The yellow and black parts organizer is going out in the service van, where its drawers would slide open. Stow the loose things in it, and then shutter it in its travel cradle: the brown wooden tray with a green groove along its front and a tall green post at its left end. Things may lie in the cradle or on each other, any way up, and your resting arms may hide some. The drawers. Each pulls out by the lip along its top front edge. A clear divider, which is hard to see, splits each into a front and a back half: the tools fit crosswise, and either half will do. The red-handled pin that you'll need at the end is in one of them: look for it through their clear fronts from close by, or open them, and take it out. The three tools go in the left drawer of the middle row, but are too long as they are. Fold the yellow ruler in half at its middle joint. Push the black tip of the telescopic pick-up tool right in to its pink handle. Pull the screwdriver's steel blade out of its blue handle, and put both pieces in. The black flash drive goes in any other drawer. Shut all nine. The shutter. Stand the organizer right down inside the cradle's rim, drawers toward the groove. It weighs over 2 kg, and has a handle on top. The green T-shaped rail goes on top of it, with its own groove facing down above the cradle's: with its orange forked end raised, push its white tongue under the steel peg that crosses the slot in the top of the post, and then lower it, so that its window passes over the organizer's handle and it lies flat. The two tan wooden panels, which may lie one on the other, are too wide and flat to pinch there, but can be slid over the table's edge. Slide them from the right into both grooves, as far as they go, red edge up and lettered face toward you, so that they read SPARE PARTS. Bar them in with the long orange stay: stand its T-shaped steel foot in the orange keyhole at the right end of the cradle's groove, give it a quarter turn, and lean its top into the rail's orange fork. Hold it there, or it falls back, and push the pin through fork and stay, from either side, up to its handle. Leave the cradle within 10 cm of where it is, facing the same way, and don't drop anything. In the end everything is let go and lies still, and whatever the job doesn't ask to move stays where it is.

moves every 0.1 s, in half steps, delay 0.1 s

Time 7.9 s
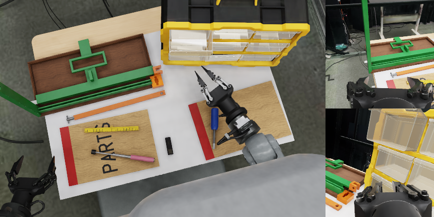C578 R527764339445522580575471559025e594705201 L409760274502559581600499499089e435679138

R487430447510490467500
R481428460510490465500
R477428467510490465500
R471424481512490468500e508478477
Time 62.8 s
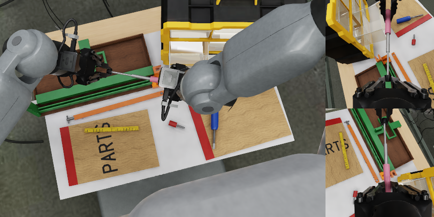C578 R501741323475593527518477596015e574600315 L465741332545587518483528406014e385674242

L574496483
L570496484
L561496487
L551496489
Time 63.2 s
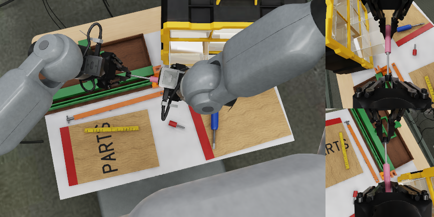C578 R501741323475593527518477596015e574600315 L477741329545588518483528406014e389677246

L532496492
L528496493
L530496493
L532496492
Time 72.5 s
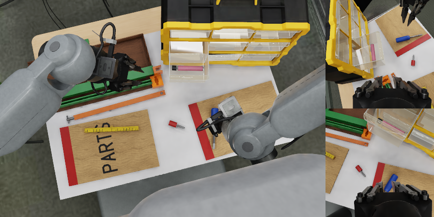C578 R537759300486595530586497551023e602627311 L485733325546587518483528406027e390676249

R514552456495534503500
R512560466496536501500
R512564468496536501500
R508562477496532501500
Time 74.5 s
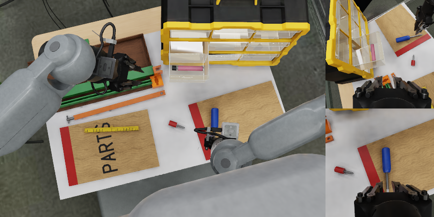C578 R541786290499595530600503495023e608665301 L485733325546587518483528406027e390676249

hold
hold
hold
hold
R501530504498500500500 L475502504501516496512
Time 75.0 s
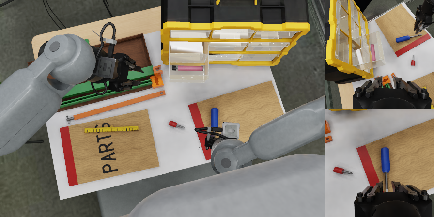C578 R542786290499595530600503494023e608665300 L485733325546587518483528406027e390675249

R500560510494500499500 L450504509501530494512
R503546509 L450504515500518498508
R501526508e504518487 L455500514501520496500
R499522504e509518483 L448500509501532494500
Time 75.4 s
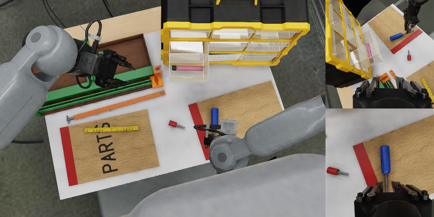C578 R542794292499596528600502495023e607668300 L479734326552585510468530410036e388673247

R503520505 L425504519501532494500
R502514502 L429504520501532494500e491466517
R498506502500500500476 L454504516500516498500e492472513
R498502500500500500476 L478502508
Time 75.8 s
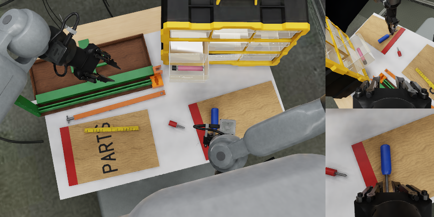C578 R542797293500596528600502494019e608670298 L467734328557582498449533420036e386669249

R498500500500500500486
R500500500500500500493
R500500500500500500493
R500500500500500500494
R500470500
R500440500
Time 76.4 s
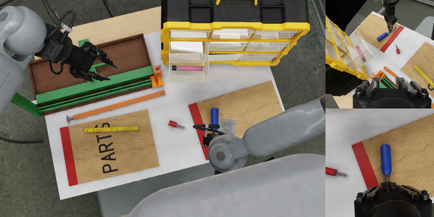C578 R543797292500596528600502494007e608670298 L466734328556583497449532420036e386668249

R495430503e532468490
R474438508502488502493e516478499 Le493478507
R454444508502478502493 Le491472506
R450452509502476502493
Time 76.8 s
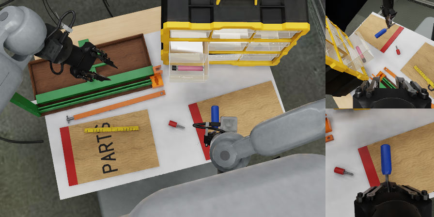C578 R540785292499596528600501500007e611665298 L466734328556583497449532420036e385666250

R446452508502476502493
R443450510502474502493
R445454510501476504493
R447452513504476503493 Le495480505
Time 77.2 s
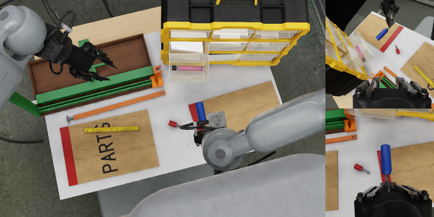C578 R531776294493596527598502518007e608662302 L466734328556583497449532420037e385664250

R445450512502472502493 Le493476507
R445454512501476504493
R447454521503478505493e475468528
R443454522502472502493e472464530
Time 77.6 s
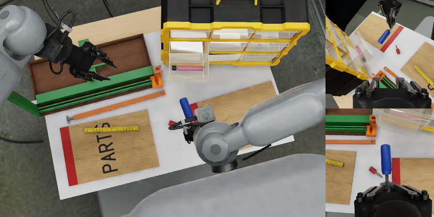C578 R521768296487596526594503535007e605658306 L466734328556583497449532420037e384662251

R447458523504476503493
R447456525503478505493
R443454520501472504493 Le497484506
R449456525503476505493 Le497482506
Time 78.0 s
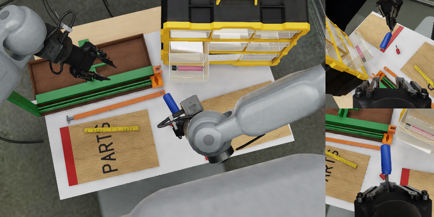C578 R512760299482596523586504551007e601652310 L466734328556583497449532420037e384661251

R448458527504478503493
R444456528504474503493
R446458531503478505493
R451462536503478505493
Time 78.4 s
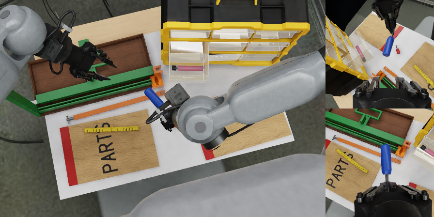C578 R502752303476595520575505566007e597646313 L466734328556583497449532420037e383659251

R450466540503476505493
R452466542503480505493
R470478529504490503493e482468511 Le497486504
R475482526504490503493e482468511 Le497486504
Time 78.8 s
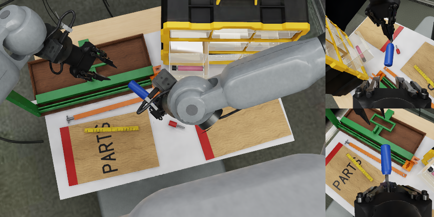C578 R493747309471594517564507576007e595641315 L466734328556583497449532420037e383659251

R478486522502488500493
R477484528504490501493
R478486522504492503493
R480486519502492502493
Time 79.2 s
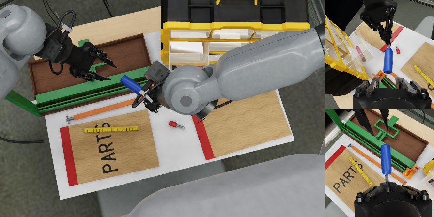C578 R489744313469594515558506581007e592637317 L466734328556583497449532420037e383658252

R487490516502494502493e482464507
R487490516502496502493e480460509
R491490515502494498493
R489490514502494500493
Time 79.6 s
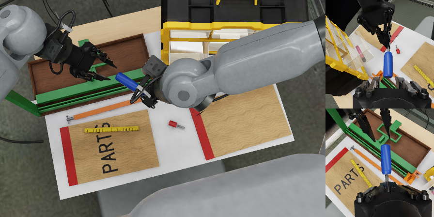C578 R486743315467593514555507583007e590632318 L466734328556583497449532420037e383658252

R488492512
R492494509e483472505 Le499488504
R495496505e485472505 Le499488504
R499496504
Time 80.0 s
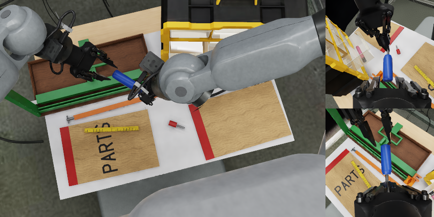C578 R485742316466593513553507584007e588629318 L466734328556583497449532420037e383657252

R499498504
hold
hold
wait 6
L512516500498502498500
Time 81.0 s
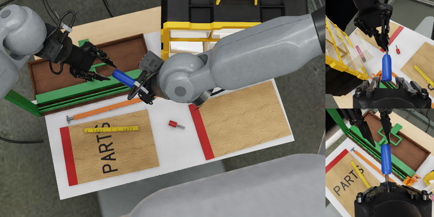C578 R485742317466593514553507585007e587628318 L466734328556583497449532420037e383656252

L524532500496502497500
L523536496
Re487480502 L517528497
Re485474503 L510518500
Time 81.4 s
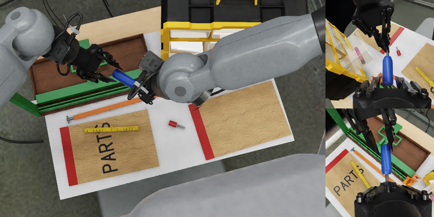C578 R485742317466593514553507585007e587627319 L470739328557582496448532421037e385658254

L509512497
L502508498498500500463
L502504498498500500463
L502504498500500500474
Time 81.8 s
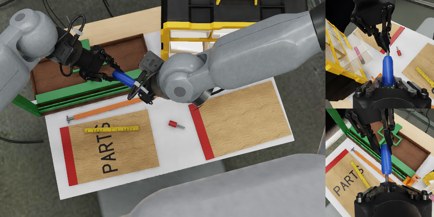C578 R485742317466593514553506585007e585624319 L471741328557582496449532420026e386659255

L500504498500500500475
L500502498500500500475
R503500496
R507500493 L498502500
R521500485 L493502503
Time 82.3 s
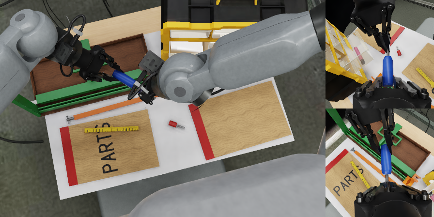C578 R485742317466593514553507585007e586624319 L471741328558582496448532421026e386659255

R535500478e522484490 L489502506
R544504471e526482489 L482504511
R544504471 L480504511
R546504506502486498493 L489500506
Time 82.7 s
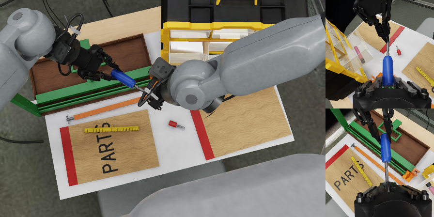C578 R491742313466593514553507585007e590622317 L469741329558581495449532420026e386659255

R552506536503474496493 L495500503
R548506549503480496493
R547504555502482498493e522454480
R553506556502476498493e511446482
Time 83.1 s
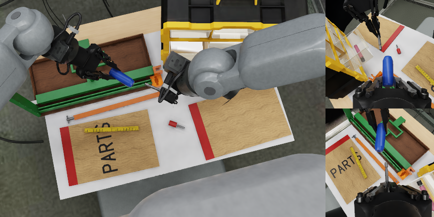C578 R498743316466593510540505592007e598620313 L469741330558582496449532420026e386659255

R553506556505480495493
R549506554505480495493
R551506554503474496493e498462489
R549506554503480496493e489460494
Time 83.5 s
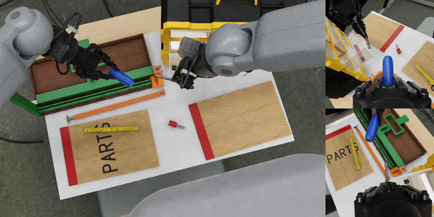C578 R507744326465594503520504598007e599611310 L468741330558582496449532420026e386659255

R551506554505478495493
R552508552505472497493
R548508551505478497493
R527514529503492496493
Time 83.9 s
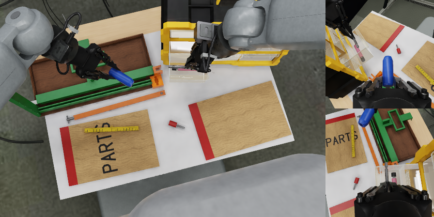C578 R515745334466594499503502600007e598606309 L468741330557582496449532420026e386659255

R508520510
R501540496
R501552494
R503552492
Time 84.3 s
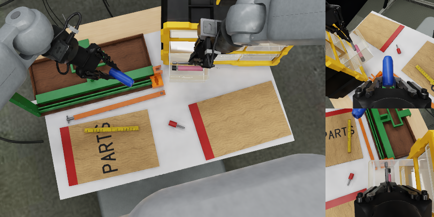C578 R518749339467594500500500600007e597607310 L468741330557582496449532420026e386659255

R503532494
R503526496
R500526498
R503526496
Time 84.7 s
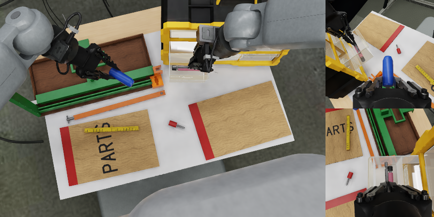C578 R518756338467594499500501600007e595612313 L468741330557582496449532420026e386659255

R501522496
R501518496
R501518496
R500518498
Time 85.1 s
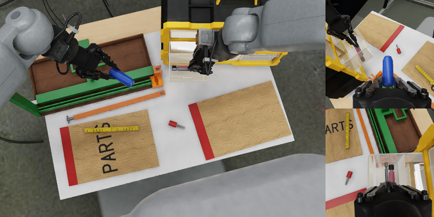C578 R518760338467594499500501600007e593614314 L468741330557582496449532420026e386659255

R502518498
R502514498
R502508498
R500504498
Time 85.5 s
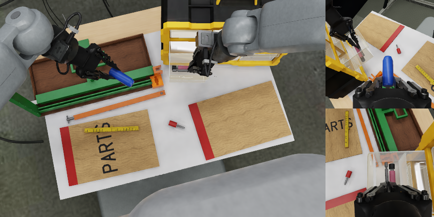C578 R519762338467594499500501600007e593616315 L468741330557582496449532420026e386659255

hold
R500504498
R500504498
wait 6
R500500500500500500514
R500500500500500500510
R500500500500500500508
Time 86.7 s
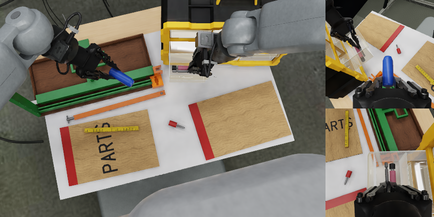C578 R518763337467594499500501600008e593616315 L468741330557582496449532420026e386659255

hold
hold
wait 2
R502470500
R502440502
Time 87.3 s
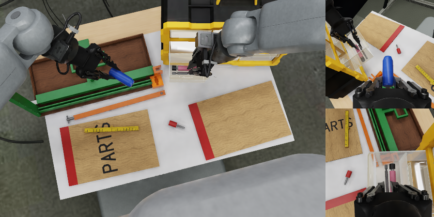C578 R519762337468595499500501600016e593615314 L468741330557582496449532420026e386659255

R497442506
R497442506 L530496505502488500490
R500434500 L559492511506476499490
R497440504 L561490501507484497490
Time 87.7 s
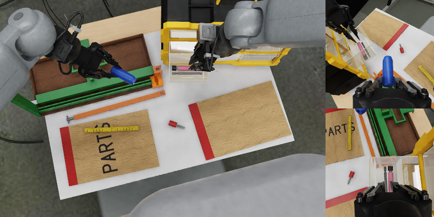C578 R519751338468595499499501600016e596609311 L471741332557582501454533417026e386660255

R489444494504504499522 L557492498506484499490
R481440480507508495522 L563492509508476499490
R474444477505506497516 L563490501507482497490
R472444477505504497500e478446486 L561490501505482497490e514530501
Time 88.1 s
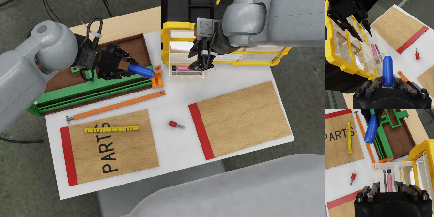C578 R517740336470595503504498600036e598601307 L483739333556581514468537413026e387662255

R475444479507504495500e468438486 L558492506506480499490e518532503
R479448480507502495500 L561490501507484497490
R488468486 L537494499504490499490
R493486493e471466493 L528496501502492498490
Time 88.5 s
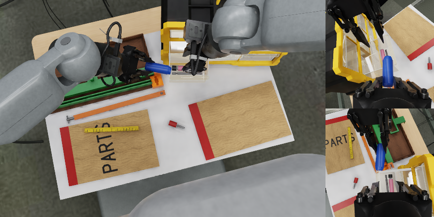C578 R513731333473596507507494600038e594593305 L493738334554580524480541411026e390667256

R498496498e464464496 L528496505502490498490
R506500501 L530494501502492498490
R504500499 L524496500504492501490
L520496502504494501490
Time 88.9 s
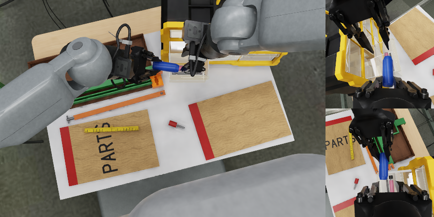C578 R512730332473596507507494600038e590588304 L498737335552580529486542410026e392669257

Re476480496 L518496499502496498490
Re472476497 L514498501
R504498499 L514498501500496498490
L516496501502494498490
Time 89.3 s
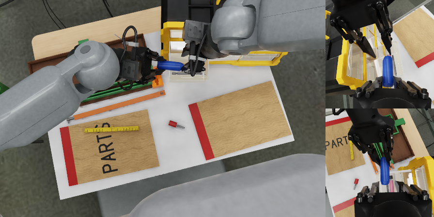C578 R512730333473596508507494600038e587586304 L501737336552579532489543411026e393671258

L512498500
L509498497
Re490492498
Re490494498
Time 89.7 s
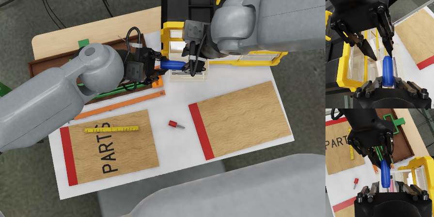C578 R512730332473596508507494600038e587585304 L502736336551579534491544411026e394672258

hold
hold
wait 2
R496518501
R493536503498502502500
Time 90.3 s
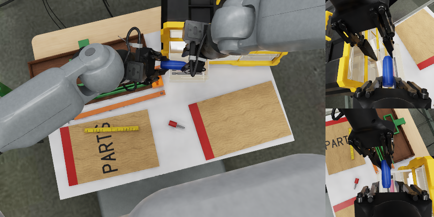C578 R512730332473596508507494600038e585585304 L503736336551579534491544411026e394672258

R493540503
R493532503
R493520503
R496514501
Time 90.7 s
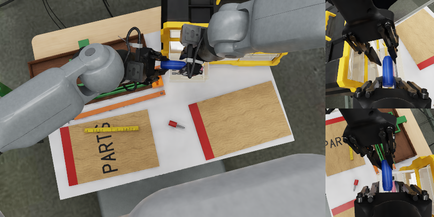C578 R511736332472596507508495600038e583589307 L503736336551579534491544411026e394672258

R497508504500500500461
R498504502500500500461
R497500504500500500473
R498500502500500500477
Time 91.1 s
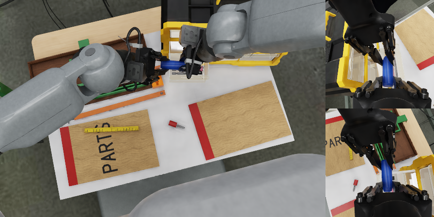C578 R511737333473596507508495600024e582590308 L503736336551579534491544411026e394672258

R498500500500500500477
R498500500500500500477
L500500502500500500514
L500500502500500500513
L500500500500500500511
hold
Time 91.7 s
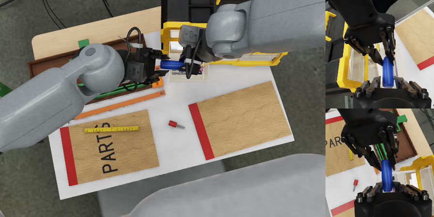C578 R511737333473596507508495600024e582590308 L503736336551579534491544411034e394672258

hold
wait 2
L489488494
L481476491
R522518512496496497490 L476466487
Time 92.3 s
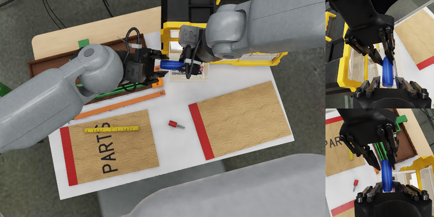C578 R511737333473596507507495600024e582590309 L502735335552579534491544411036e393671257

R544534524493494493490 L476462486
R540528524495498493490 L484474489
R531522520497496495490 L474508485496498501493
R533524518495494495490 L458538476491496504493
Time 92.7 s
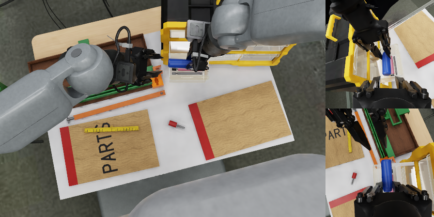C578 R516742336476597502504499600024e581592310 L497729333551579534491544411035e389668254

R542528524493496493490 L446552470489496504494
R525518517497498495490 L469532480491498503500
R510512510 L467532480491498503500
R502514500 L460540476491498503500
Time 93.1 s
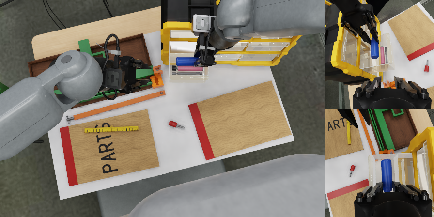C578 R522746339479598498502502600024e580594311 L490737329549582531492539408031e386668249

R502516500 L445554470489496504500
R502510500 L467534480491496503500
R500522502 L467532480491496503500
R499540504 L458540474491498503500
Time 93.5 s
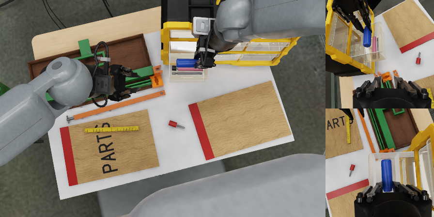C578 R522749339479598498502502600024e580597313 L482744325547584527494534406031e383668245

R502552498 L445552470489496502500
R502532498 L467534482491496503500
R500532498 L467532482491496503500
R500540502 L460540474491498503500
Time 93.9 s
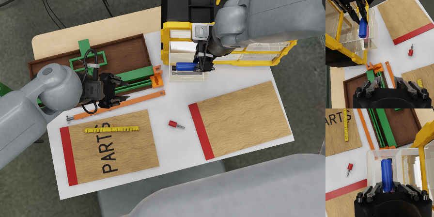C578 R522756339479598498502502600024e578602316 L474751320545586524495529404031e381668240

R502550498 L445552468489496504500
R502532498 L465534479491498503500e496510479
R500512500 L465532481491498503500e498510479
L457540478491496503500
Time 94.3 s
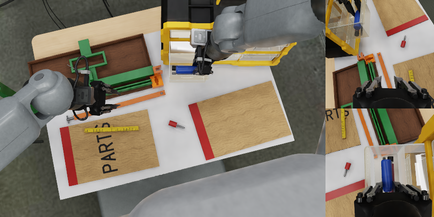C578 R522763338479598498502502600024e576607318 L467759316544588519496523403031e380668236

L444550472489494504500
L465532479493498503500
L467532480494498501500
L458540474491496503500
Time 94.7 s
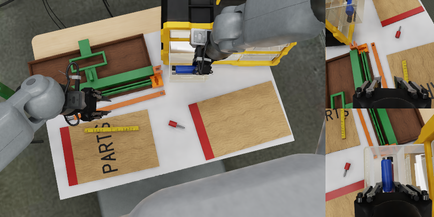C578 R522763339479598498501502600024e576607318 L459766312542589516498519402031e379669233

L443552469487494504500
L467532482491498503500
L463532481493498503500
L456540474491498503500
